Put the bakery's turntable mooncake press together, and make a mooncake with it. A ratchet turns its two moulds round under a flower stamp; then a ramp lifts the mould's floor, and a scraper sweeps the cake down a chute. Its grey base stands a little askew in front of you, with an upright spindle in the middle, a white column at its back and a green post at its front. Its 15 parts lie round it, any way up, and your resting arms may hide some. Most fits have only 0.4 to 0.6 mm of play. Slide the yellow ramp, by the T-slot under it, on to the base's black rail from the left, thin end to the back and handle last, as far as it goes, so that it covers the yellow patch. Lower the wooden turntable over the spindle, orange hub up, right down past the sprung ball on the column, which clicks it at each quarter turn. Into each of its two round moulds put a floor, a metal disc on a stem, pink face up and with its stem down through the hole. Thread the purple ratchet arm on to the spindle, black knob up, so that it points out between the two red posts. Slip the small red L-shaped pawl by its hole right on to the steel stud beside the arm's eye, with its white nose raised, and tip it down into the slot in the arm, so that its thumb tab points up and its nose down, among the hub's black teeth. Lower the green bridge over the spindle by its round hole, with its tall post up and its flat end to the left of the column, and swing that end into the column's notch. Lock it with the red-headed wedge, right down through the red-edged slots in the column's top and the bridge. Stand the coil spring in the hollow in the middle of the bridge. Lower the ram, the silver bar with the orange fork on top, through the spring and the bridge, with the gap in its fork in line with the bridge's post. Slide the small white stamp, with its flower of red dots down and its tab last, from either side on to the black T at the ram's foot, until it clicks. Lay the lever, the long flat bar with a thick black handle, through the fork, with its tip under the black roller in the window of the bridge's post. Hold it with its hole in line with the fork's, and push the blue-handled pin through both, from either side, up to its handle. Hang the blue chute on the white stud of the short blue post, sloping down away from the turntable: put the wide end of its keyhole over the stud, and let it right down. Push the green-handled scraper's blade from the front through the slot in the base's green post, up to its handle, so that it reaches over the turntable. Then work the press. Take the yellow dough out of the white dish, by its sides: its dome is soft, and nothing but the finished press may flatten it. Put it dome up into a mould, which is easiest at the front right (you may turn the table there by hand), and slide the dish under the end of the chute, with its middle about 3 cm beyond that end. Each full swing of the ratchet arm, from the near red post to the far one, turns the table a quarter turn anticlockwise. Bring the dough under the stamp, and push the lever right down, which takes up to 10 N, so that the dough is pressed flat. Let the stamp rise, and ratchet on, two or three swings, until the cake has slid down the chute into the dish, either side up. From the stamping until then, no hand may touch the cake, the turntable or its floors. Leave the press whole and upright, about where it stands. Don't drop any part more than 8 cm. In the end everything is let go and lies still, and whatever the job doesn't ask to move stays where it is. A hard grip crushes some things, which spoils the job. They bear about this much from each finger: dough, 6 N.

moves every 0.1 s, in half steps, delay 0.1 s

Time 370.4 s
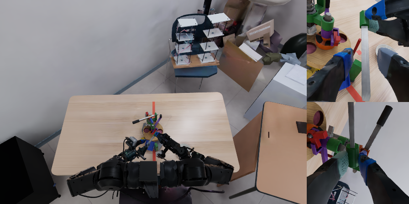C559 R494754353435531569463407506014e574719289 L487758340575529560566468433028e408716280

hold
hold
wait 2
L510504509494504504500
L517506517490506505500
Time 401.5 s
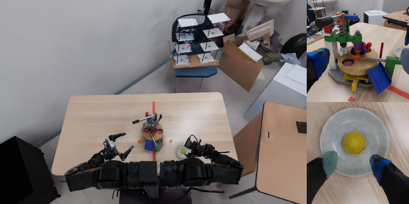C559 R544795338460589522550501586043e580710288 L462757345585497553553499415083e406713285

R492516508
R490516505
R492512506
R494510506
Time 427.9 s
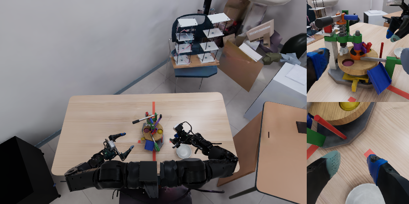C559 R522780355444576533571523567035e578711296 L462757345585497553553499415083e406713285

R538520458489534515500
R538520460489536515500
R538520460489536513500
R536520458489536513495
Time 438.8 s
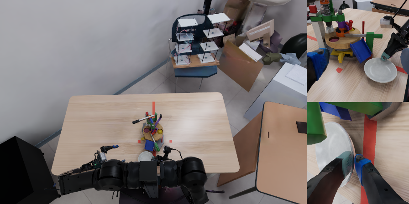C559 R491801330436568536574567504005e543735265 L451761327589507545545499411083e403705280

R506508506500494498496
R502504504
hold
hold
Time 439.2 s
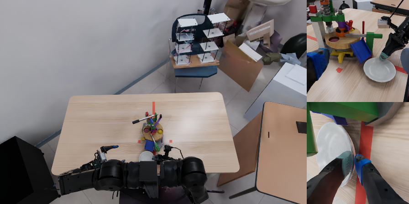C559 R492801332435568534574567507005e544736268 L451761327589507545545499411083e403705280

hold
hold
R502500504
R503500510
R505500514
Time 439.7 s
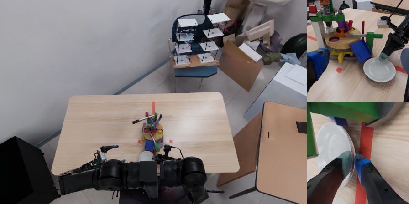C559 R492801332435569533574567507005e544736268 L451761327589507545545499411083e403705280

R505498516
R505498516
R505500512
R505500514502502498496
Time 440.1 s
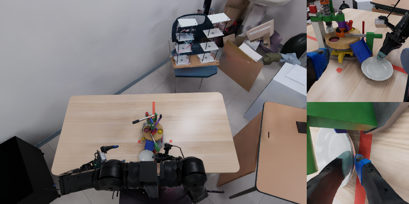C559 R492801334435569533574567507005e544736270 L451761327589507545545499411083e403705280

R505500514
R503500510
R505500512
R505500514
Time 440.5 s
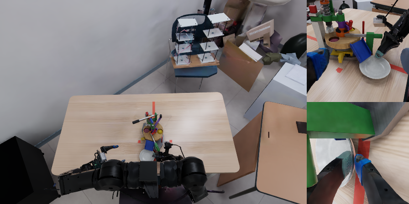C559 R493801336435569533575566508005e544737271 L451761327589507545545499411083e403705280

R505498516
R505498516
R500500500500500500496
hold
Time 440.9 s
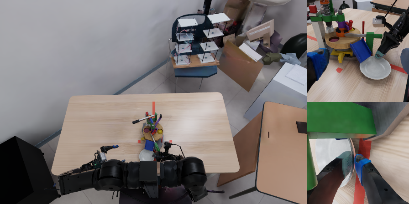C559 R492801336434569531574567508005e544737271 L451761327589507545545499411083e403705280

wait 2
R502500496502506498496
R503500490504510498496
R503500490504508500496
R500502494
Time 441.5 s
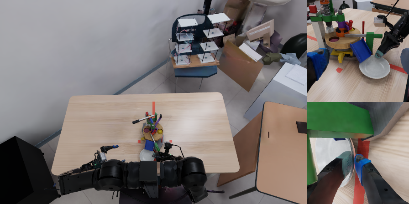C559 R493801336436568536575566507005e544737270 L451761327589507545545499411083e403705280

R502502504
R504502508
R503500512
R505500514
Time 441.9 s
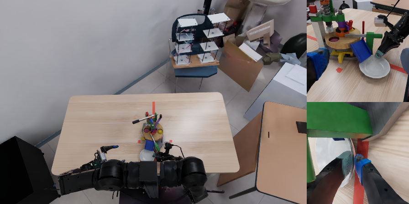C559 R493801336436568536575566507005e544737270 L451761327589507545545499411083e403705280

R505500514
R505498514
R505498514
R505498514
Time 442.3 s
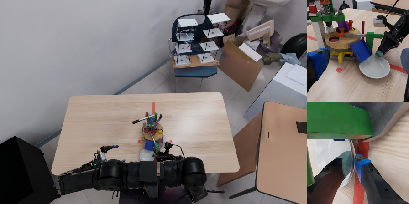C559 R493801336435568534574567507005e544737271 L451761327589507545545499411083e403705280

R505498514
R505498514
R505498514
R505498514
R505498514
R504498508
R502498502
R500498498
R499500490
R497500490
R498500496
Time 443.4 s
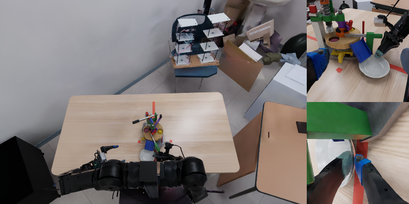C559 R494801336436568536575566506005e544737270 L451761327589507545545499411083e403705280

R502502504
R502502504
R501500510
R503500514
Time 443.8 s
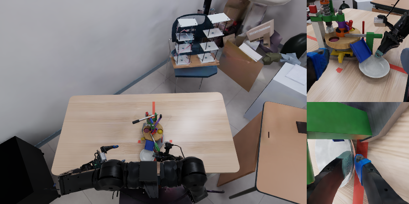C559 R493801336436568536575566506005e544737270 L451761327589507545545499411083e403705280

R505500514
R505498514
R505498514
R505498512
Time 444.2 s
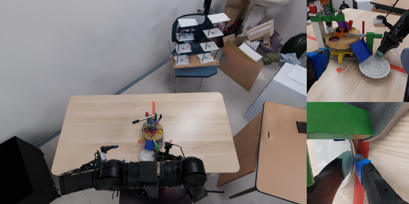C559 R493801336435568534574567507005e544737271 L451761327589507545545499411083e403705280

R505498514
R507498514
R507498514
R505498514
R505498514
R504498508
R502498502
R500500496
R499500490
R499500490
R498500496
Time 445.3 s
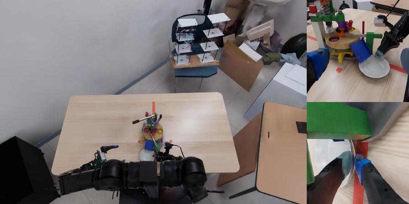C559 R493801336436568536575566506005e544737270 L451761327589507545545499411083e403705280

R502502504
R502502506
R503500510
R503500514
